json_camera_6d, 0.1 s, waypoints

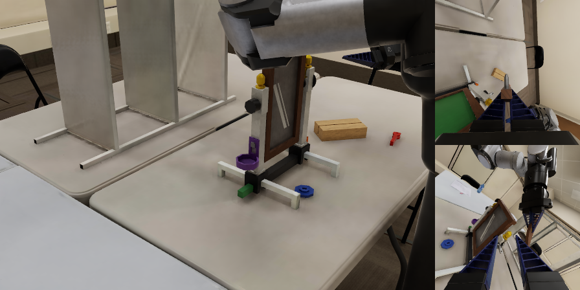R 307 -232 1164, -95 14 -28, -21 -94 27, 40. L 192 -290 1202, 28 32 91, 56 -82 11, 10. Camera 640, 0 -89 -45
{"right": {"position": [0.307, -0.232, 1.164], "rotation": [0.223, -0.318, -0.922, -0.213, -0.938, 0.272], "gripper": 0.040}, "left": {"position": [0.192, -0.290, 1.202], "rotation": [-0.777, -0.477, 0.411, 0.561, -0.820, 0.111], "gripper": 0.010}}

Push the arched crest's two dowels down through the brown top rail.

{"right": {"position": [0.307, -0.232, 1.164], "rotation": [0.224, -0.319, -0.921, -0.208, -0.939, 0.275], "gripper": 0.041}, "left": {"position": [0.187, -0.279, 1.180], "rotation": [-0.906, -0.128, 0.404, 0.235, -0.944, 0.230], "gripper": 0.000}}
